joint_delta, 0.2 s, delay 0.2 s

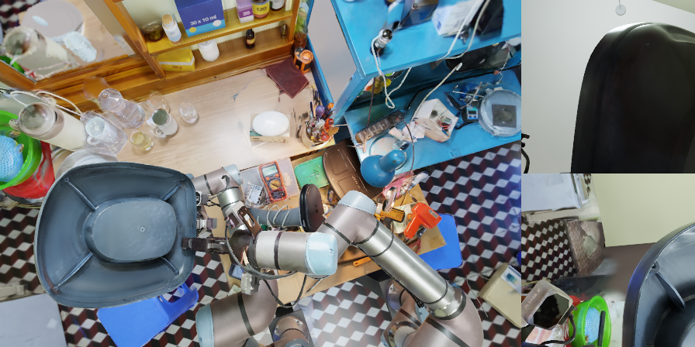R joints 123 -69 56 -141 -55 79, 509 395 568, 33 87 -37, 20 32 92, 34. L joints 93 -48 60 -284 -96 -21, 555 396 591, -3 -10 99, 32 94 10, 61. Camera 516 227 1229, 14 -5 -99, -31 -95 0

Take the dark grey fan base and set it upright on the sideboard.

R483466520518516490501 L500500500500500500460
